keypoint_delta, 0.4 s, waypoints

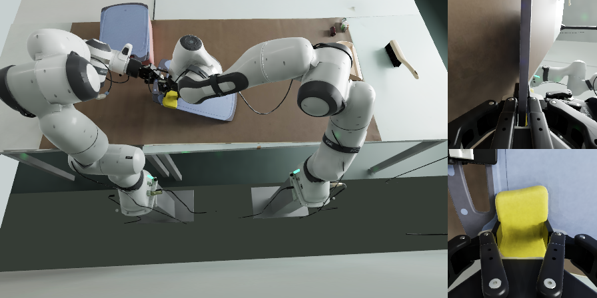R -224 909 600, -37 93 4, 93 37 -6, 51. L -258 907 683, 90 40 -15, 40 -92 -5, 9. Camera 1041, 1 93 36, 100 -1 0

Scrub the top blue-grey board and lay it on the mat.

R684572479546521498473488503 L501500500497509500504491499
